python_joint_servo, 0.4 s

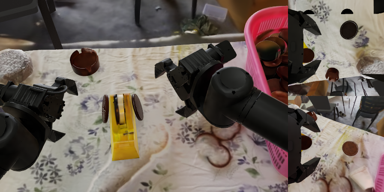R joints -62 -18 69 -69 -148 -19 -64, 614 -25 48, 33 22 -92, -79 -46 -40, 108. L joints -42 48 -46 -96 148 -15 73, 564 255 47, 29 -17 -94, 89 -31 33, 108. Camera 153 72 775, 53 -3 -85, -6 -100 0
right.servo_j([-1.081, -0.311, 1.204, -1.212, -2.578, -0.339, -1.110])
right.gripper.move(0.108)
left.servo_j([-0.738, 0.834, -0.809, -1.671, 2.582, -0.268, 1.272])
left.gripper.move(0.108)

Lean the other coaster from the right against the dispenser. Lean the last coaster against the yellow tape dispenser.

right.servo_j([-1.143, -0.321, 1.307, -1.187, -2.555, -0.312, -1.102])
right.gripper.move(0.107)
left.servo_j([-0.784, 0.896, -0.899, -1.698, 2.546, -0.246, 1.262])
